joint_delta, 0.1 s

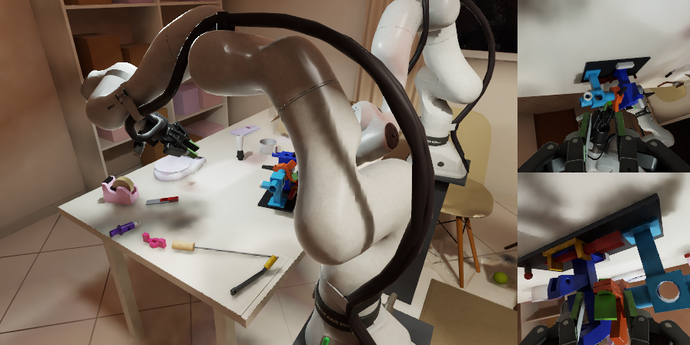R joints 52 29 23 -119 -83 119 -27, 322 45 100, 79 -5 -62, 20 97 17, 43. L joints -16 42 16 -75 -44 79 -18, 585 270 211, -51 -54 -67, 52 -81 27, 26. Camera -104 936 642, 49 -73 -48, -83 -55 -1

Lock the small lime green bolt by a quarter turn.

R498500497499492509501499 L500500500500500500500501
